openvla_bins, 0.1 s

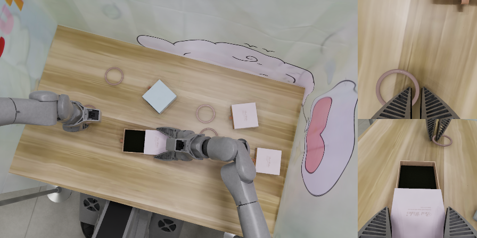R -73 88 1157, -67 0 74, 8 -99 7, 92. L -350 11 1193, -3 13 99, -3 99 -14, 14. Camera 1198, 0 -13 -99

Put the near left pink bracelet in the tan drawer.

128 128 128 128 128 128 189 129 128 128 128 128 128 33
